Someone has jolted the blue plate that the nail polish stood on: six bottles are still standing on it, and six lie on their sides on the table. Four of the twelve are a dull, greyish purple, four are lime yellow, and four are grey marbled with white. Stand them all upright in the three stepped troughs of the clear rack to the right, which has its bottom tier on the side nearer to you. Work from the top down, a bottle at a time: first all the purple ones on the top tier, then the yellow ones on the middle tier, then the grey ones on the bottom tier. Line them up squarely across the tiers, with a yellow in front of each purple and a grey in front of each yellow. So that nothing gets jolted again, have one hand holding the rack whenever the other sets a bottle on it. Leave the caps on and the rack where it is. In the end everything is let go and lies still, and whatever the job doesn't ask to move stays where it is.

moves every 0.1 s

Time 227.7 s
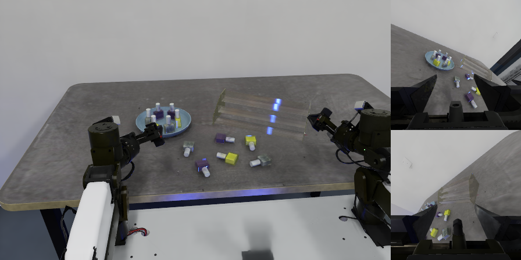C532 R592619438469525592576564508089 L472612426533516593585453478088

R502500512495501498460 L499502512499500502460
R505499523490502497460 L498503523498500504460
R507491531492503495464 L498499529501501506464
R507487532494502495483 L497494530503501507483
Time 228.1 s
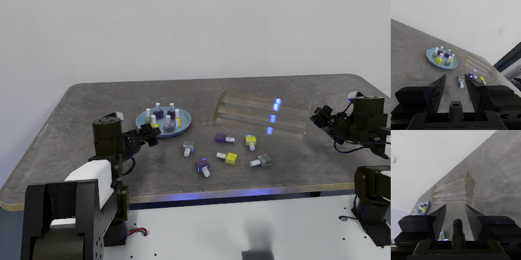C532 R594621445472540587578562496042 L471616434534524591587455480041

R507491532492502494494 L497492531504501508494
R508493531491502494500 L497493531503501508500
R508495530490502494500 L497496531502501507500
R508498529489503494500 L497498531501501507500
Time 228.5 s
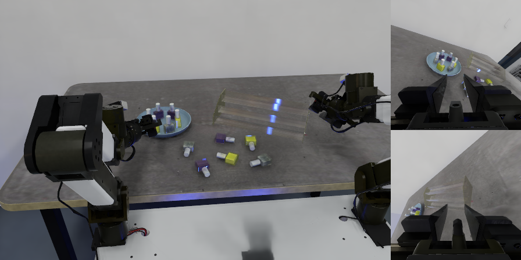C532 R596618457477554581582556486039 L470616445533528590590462479038

R508500529488502494500 L498500530500502507500
R509500528488502493500 L498501529499502507500
R508500525487501493500 L498502529499502506500
R508501522487502493500 L498503529499501506500
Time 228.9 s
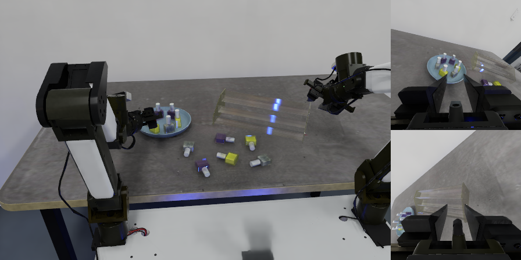C532 R599617467483567572585546476039 L469617457532532589592469478038

R506503515486501494500 L497504529499501506500
R505503509486501494500 L497504529498502507500
R504503506486501494500 L498504529498502507500
R504504505486501493500 L498506528497502506500
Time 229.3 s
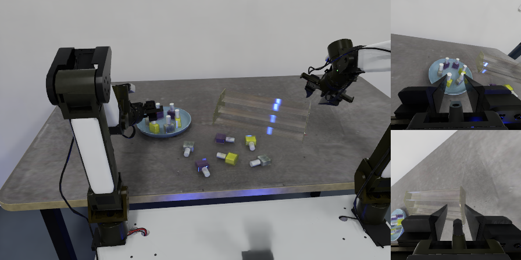C532 R600616471489578562587538469039 L468618467532536588594475476038

R504504504486500493500 L498508527497502506500
R504504504485500493500 L498508527496502506500
R504504504485500494500 L498507523496502506500
R504504503485500494500 L499506518496502506500
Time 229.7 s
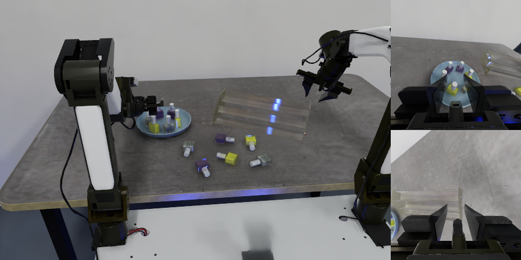C532 R601615474495589546590524463039 L467620478531542585595481475038

R504504503485500493500 L500507513496503506500
R504504503486499493500 L500506510496503506500
R504504503485499494500 L500506508496503506500
R504504503485499494500 L500506507497503506500
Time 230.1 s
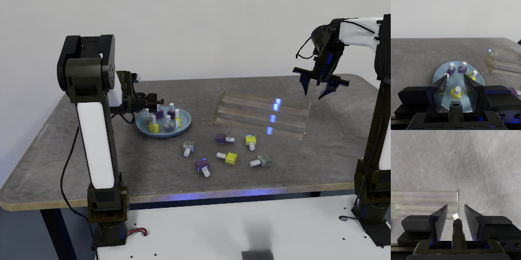C532 R602615477501595530591511461039 L466620482531547583595487472038

R504504502485499493500 L500506507496503506500
R504504501485499493500 L501506507496503506500
R504504499489499496500 L501506507496503506500
R503504496494499498500 L501506507496503506500
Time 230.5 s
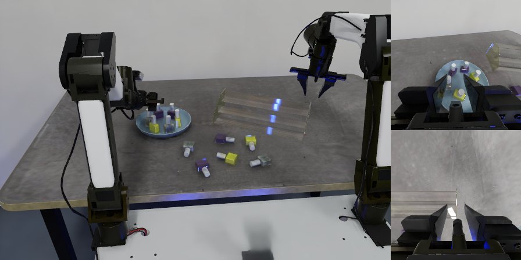C532 R602614478506598517592501461039 L466621485530552580595493469038

R501503497497500499500 L500506508496503506500
R501502499 L500506508496504505500
R502502499 L500507507496504505500
R502503499 L501506506496504505500
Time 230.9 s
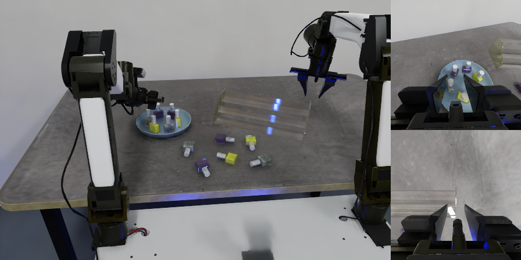C532 R602615478506599516592500461039 L466622488529557577594498466038

R501502499 L501505504497502503500
L501506504497502503500
L501506506497503504500
L501505505497503503500
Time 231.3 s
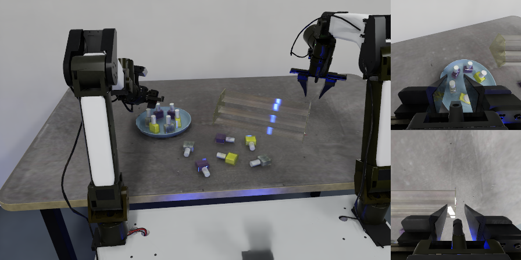C532 R603615478507599515592499461039 L465622489529560574593501463038

L501505502
L501504500
L501504500
L501504501
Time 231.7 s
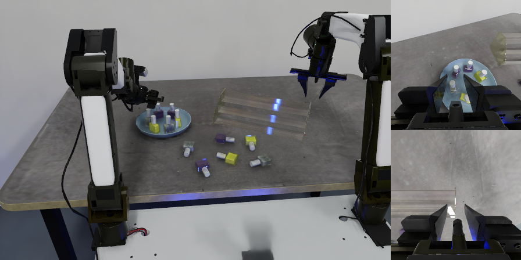C532 R603615478507599515592499461039 L465623489529561573593501462038

L501502501
hold
hold
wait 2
R501512503500499500500 L504501501498492500490
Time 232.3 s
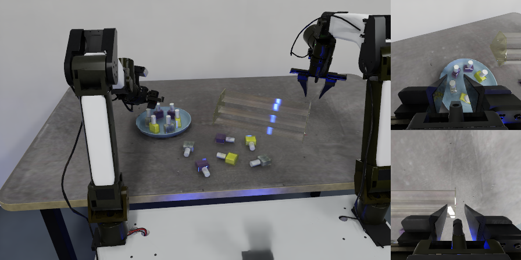C532 R603615478507599515592499461039 L465623490529562573593501462038

R502523507 L507502501495484500490
R502527507 L506501502494479500494
R502525507 L502501502495476500500
R502518506 L501501502496475500500
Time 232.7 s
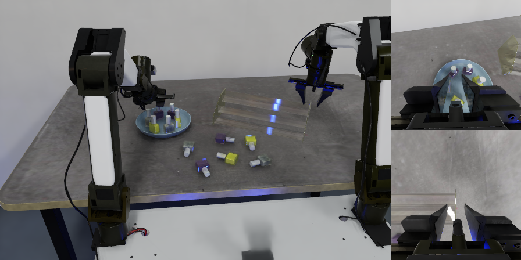C532 R603624480507599514592499461039 L470624491511567574599500485028

R502514505 L502502502497475500500
R501510503 L501503503499475500500
R500508502 L500504503501475501500
R500505501 L499503503503475501500
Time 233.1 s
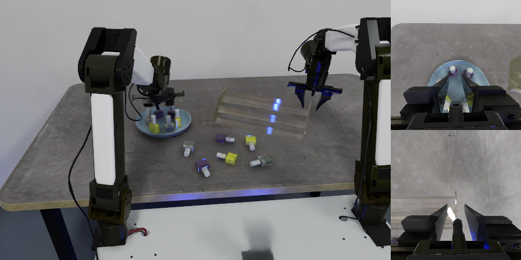C532 R604628481507599515592499461039 L472625492490568573599501513028

R500503501 L499503504504475501500
L496504506506476501500
L493506507507478501500
L489508511505485501500
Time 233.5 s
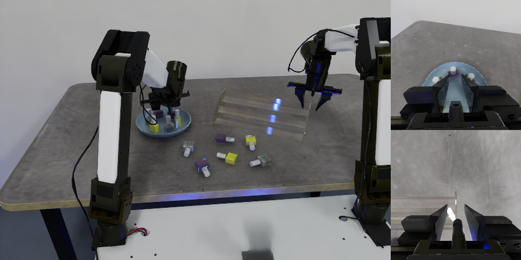C532 R604628481507599515592499461039 L472628495470564571593501537028

L488509516503492501500
L488508514502496501500
L490507510
L493504507
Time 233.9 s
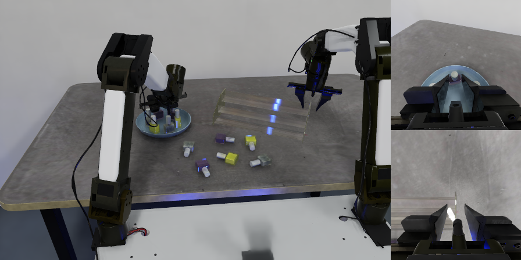C532 R604628481507599515592499462039 L469632500467563571591501541028

L495502506
R500500500501500500461 L496500504501499500479
R500500499501500500461 L497500502501499500479
R500498500501500500477 L497500501501499500491
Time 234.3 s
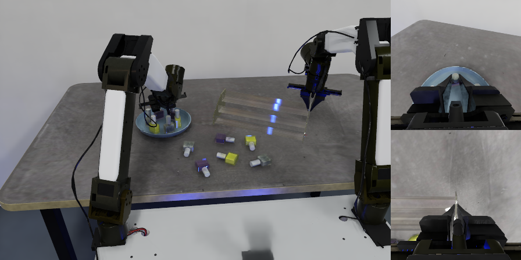C532 R604629481507599515592499462004 L469632501467562571591500542015

R500497501 L497500501500499501493
R500497501 L497500500500499501493
R500497500 L497500500500499501493
R500498500 L497490500
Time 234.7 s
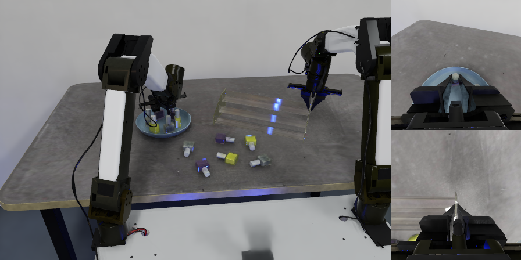C532 R604629481508598515592499462004 L468632501467563571591501542015

R499500501 L498481500
L498482500
L499483500
L499486498
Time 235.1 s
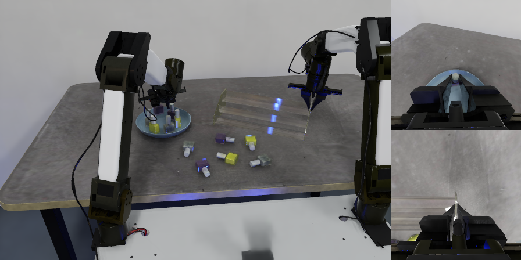C532 R604629481508598516592499462004 L468627501467563571591501542015

L500484499500500501490
L500484500
L501488500
L501489499
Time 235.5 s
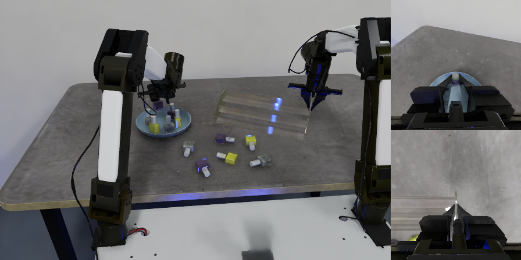C532 R604629481508598516592499462004 L468623501467563571591501541015

L501489499
L501489500
L500489500501500500490
L500492499
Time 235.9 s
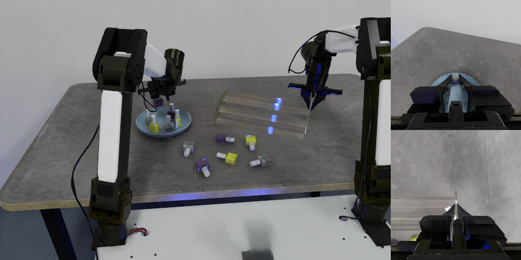C532 R604629481508598516592499462004 L469620501467563571591501541015

L500495500
L500497500
L501497500
L501497500
L500497500
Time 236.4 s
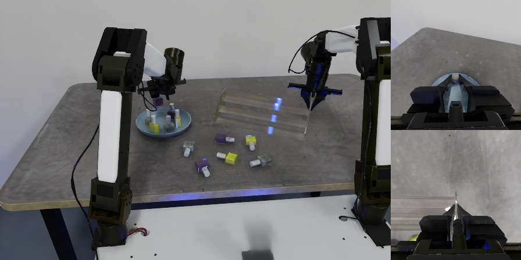C532 R604629481508598516592499462004 L469619501467562571591501541015

L500498500
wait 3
L502493500500501500490
L504488500500502500490
L509483501500504500490
L513483502499506500490
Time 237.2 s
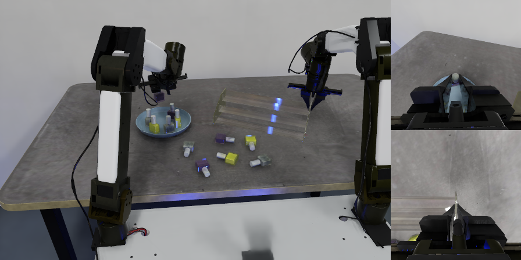C532 R604629481508598516592499462004 L470615501468562572592501539015

L520483502498509499490
L524482502497511499490
L528487503497513499490
L530493503497514499490
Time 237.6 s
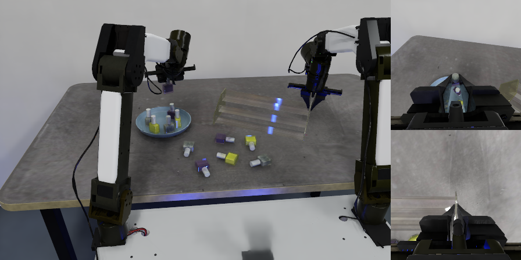C532 R604629481508598516592499462004 L480606503480563575597501526015

L531498503497514500490
L532499504497514500490
L532499504498514500490
L531499504498514499490
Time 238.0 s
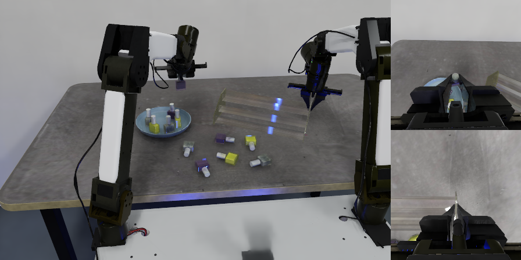C532 R604629481508598516592499462004 L491604505492564576600501509015

L532500504499514499490
L532500504499514500490
L533500505499514500490
L532500505499514500490
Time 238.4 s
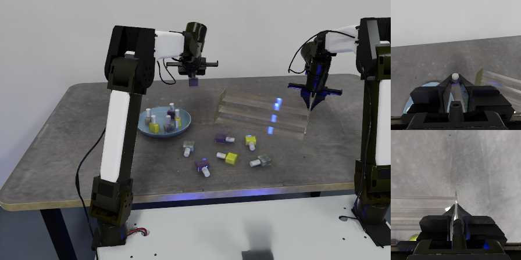C532 R604629481508598516592499462004 L502603506504564576600501495015

L532501504499515500490
L532501503499515499490
L533501503499515499490
L533501503500514500490
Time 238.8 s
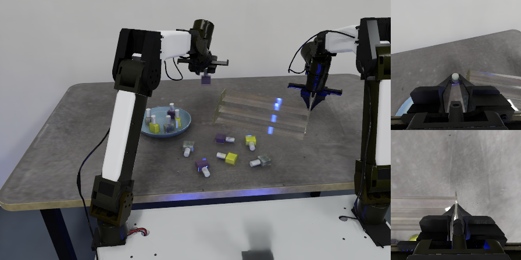C532 R604629481508598516592499462004 L515602508519564575597501475015

L533502503500514500490
L533502503500515500490
L533503504500515499490
L533503503500514499490
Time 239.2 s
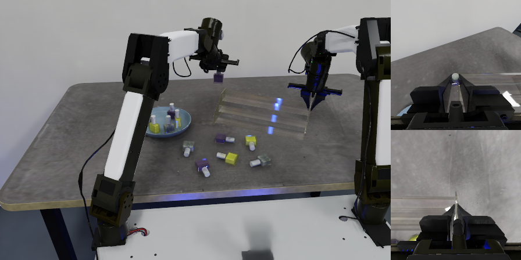C532 R604629481508598516592499462004 L526601510531563572592501460015

L531507502500514500490
L529509502501513500490
L523514502500511499490
L520516502500509499490
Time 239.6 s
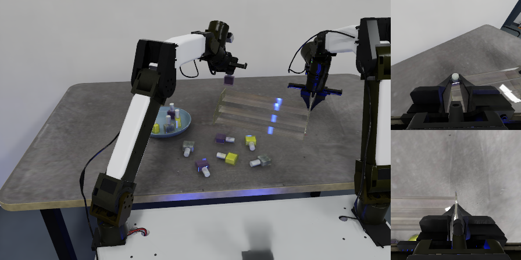C532 R604629481508598516592499462004 L535604511540563567585502448015

L513520502501506499490
L509522501501504499490
L506522501500503499490
L505517501
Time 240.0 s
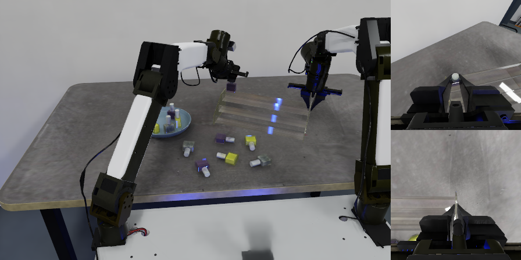C532 R604629481508598516592499462004 L538611511542562566583503445015

L505516500
L504514500
L504512500
L504511500
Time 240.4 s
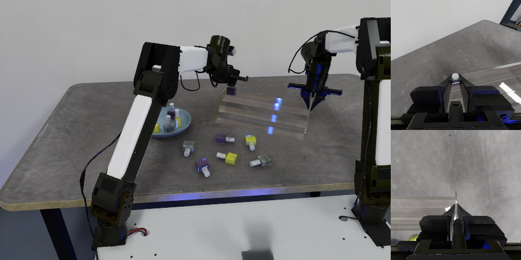C532 R604629481508598516592499462004 L538615511542562566583503445015

L504511500
L504512500
L504512499
L504509499
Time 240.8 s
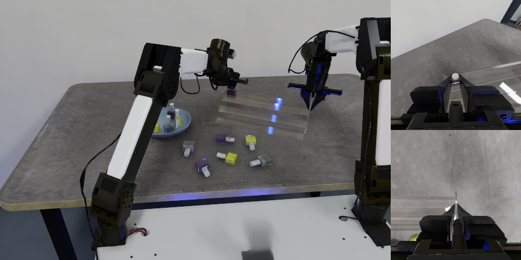C532 R604629481508598516592499462004 L538617511542562566583503445015

L504506499
L503504499
L503504499
L503505499
L503504499
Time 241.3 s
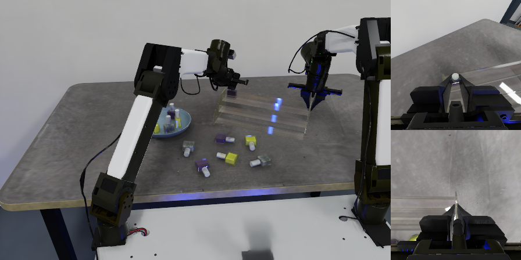C532 R604629481508598516592499462004 L538617511543562566583502444015

L502504500
L501503500
hold
hold
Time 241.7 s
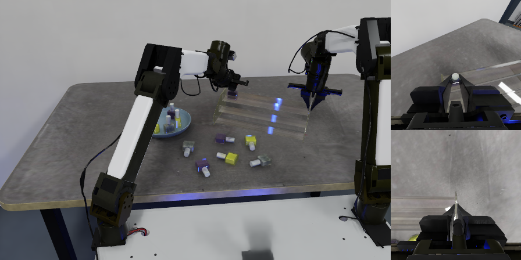C532 R604629481508598516592499462004 L539618511544562565582502443015

hold
L500500500500500500519
L500500500500500500519
L499500500500500500514
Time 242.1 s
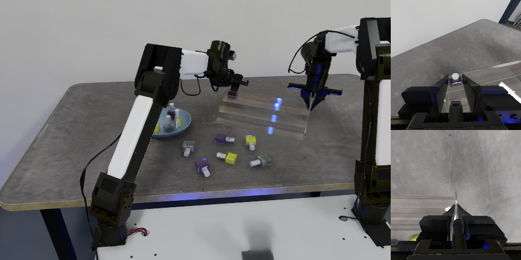C532 R604629481508598516592499462004 L539618511544561566582502443032

hold
hold
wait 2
L495488494
L490476489
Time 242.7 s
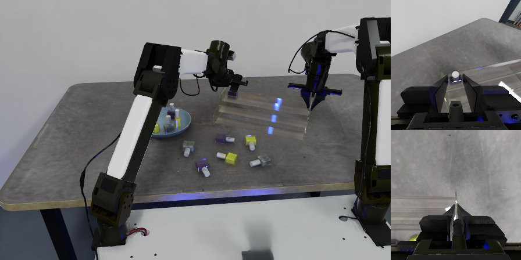C532 R604629481508598516592499462004 L538618510544562565582501443033

L482477488500501500500
L476487490500502501500
L472500491499502502500
L473502491499502502500
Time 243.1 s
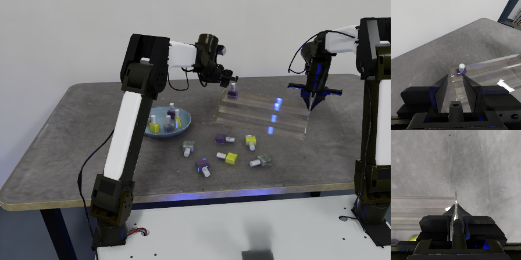C532 R604629481508598516592499462004 L529613506544563564582502442033

L475500492500503501500
L475500493500503501500
L474502493
L474502493500503501500
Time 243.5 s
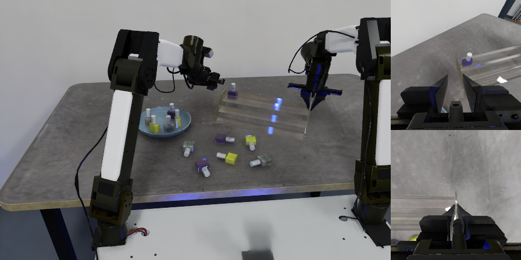C532 R604629481508598516592499462004 L517614502544565562580502440033

L475501493501503500500
L475502493501503500500
L475503493501503500500
L474503493500504501500
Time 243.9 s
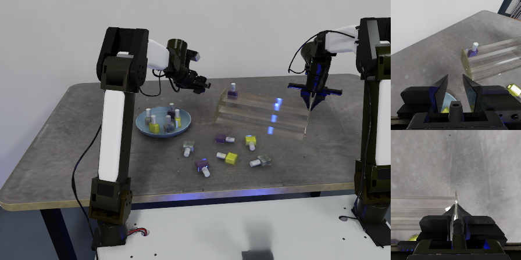C532 R604629481508598516592499462004 L507616499546566560578503438033

L474503493500504501500
L475504492500503501500
L475505492500503500500
L475504492500504500500
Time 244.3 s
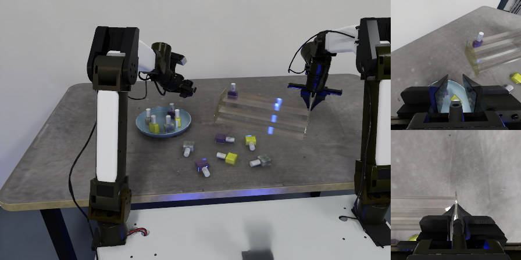C532 R604629481508598516592499462004 L496619497547566558576503435033

L475503493501504500500
L476504492500504500500
L480504493500504500500
L483503493500503500500
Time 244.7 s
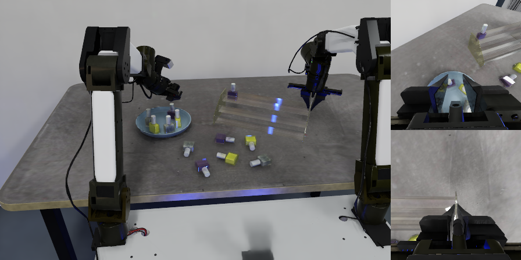C532 R604629481508598516592499462004 L486621494549566557574503433033

L489502494500504499500
L492501495500504499500
L494501496500504499500
L495502496500503499500
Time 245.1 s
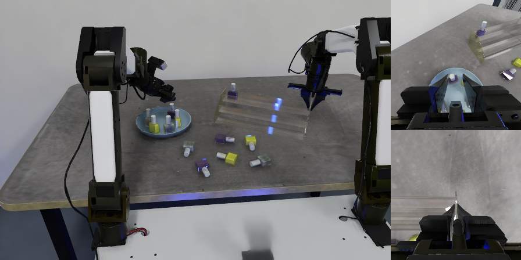C532 R604629481508598516592499462004 L482621493551565556572503430033

L495503496499503499500
L495503496499503499500
L494502496500503498500
L494501497501503498500
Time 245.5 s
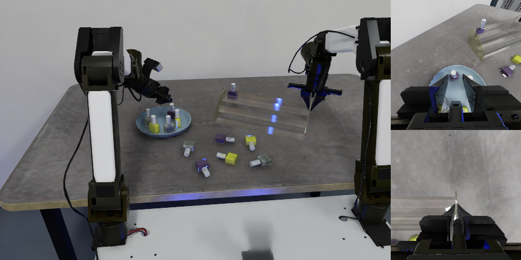C532 R604629481508598516592499462004 L479622492553565554570502428033

L495502497501503498500
L495501497501503498500
L495501497500503498500
L495502497
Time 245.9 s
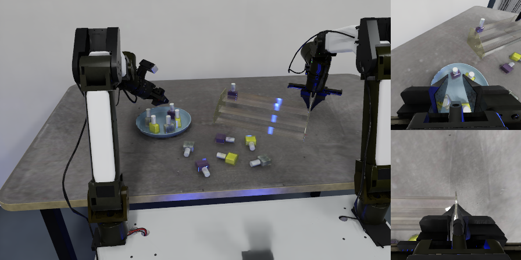C532 R604629481508598516592499462004 L477623492556563554568502427033

L498501497
L498501497501502499500
L496501496501502498500
L497500497
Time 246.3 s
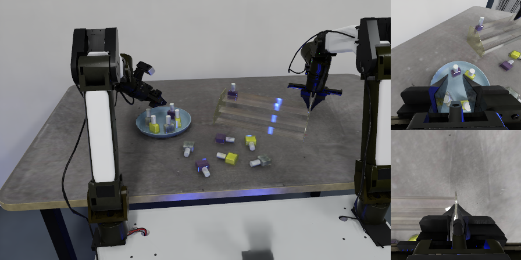C532 R604629481508598516592499462004 L475624491557562553567502426033

L500499499
L502498499
L502499499
L502499499
L502499499
hold
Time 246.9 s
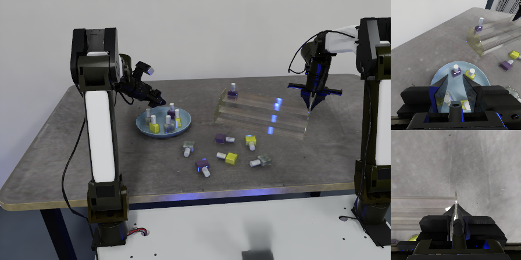C532 R604629481508598516592499462004 L475623491558562553567502426033

hold
hold
L507506504
L512511509
L515515513
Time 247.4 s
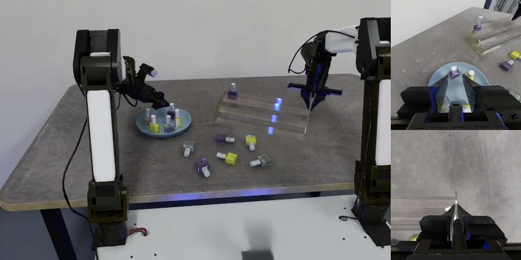C532 R604629481508598516592499462004 L478626492559562552565501424033

L512513515
L509510514
L507508512
L505507510
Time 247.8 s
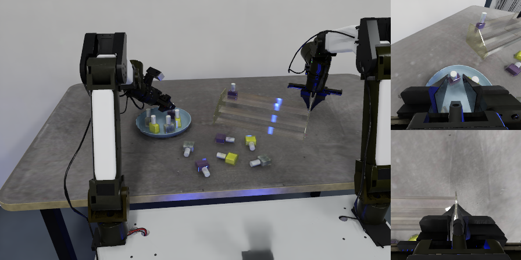C532 R604629481508598516592499462004 L483630496559562552565501424033

L503505508
L502504507
L501503506
L500502504500499501474
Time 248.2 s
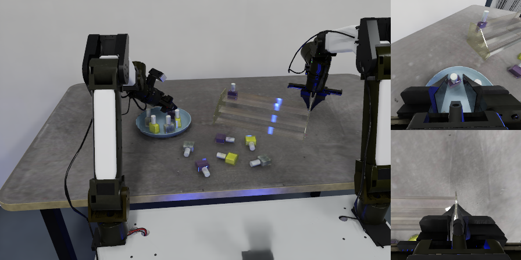C532 R604629481508598516592499462004 L484632497559562552565501424027

L499501504500499501474
L498501503500499501486
L498501502500499500493
L498501501500499500493
L499501501500499501493
L503490502
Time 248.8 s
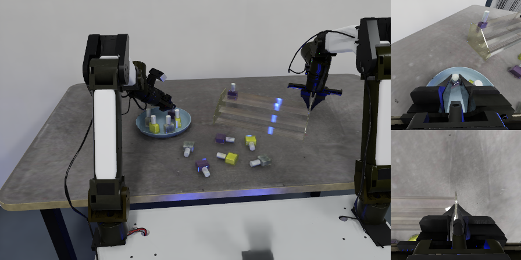C532 R604629481508598516592499462004 L484632498559562552566501425015

L507480502
L518466502
L526459502
L519473501
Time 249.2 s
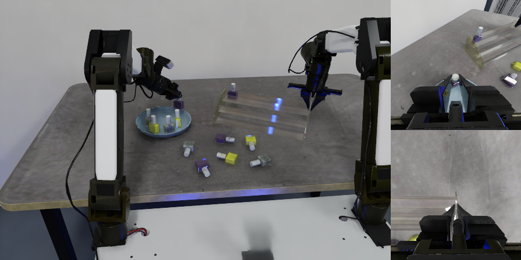C532 R604629481508598516592499462004 L491620499559562553565503424015

L507491499
L497501499
L497500500
hold
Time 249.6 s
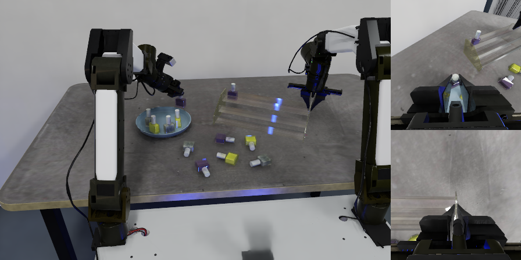C532 R604629481508598516592499462004 L492619499558562552566502425015

hold
hold
L503497500
L507494500
L514490499
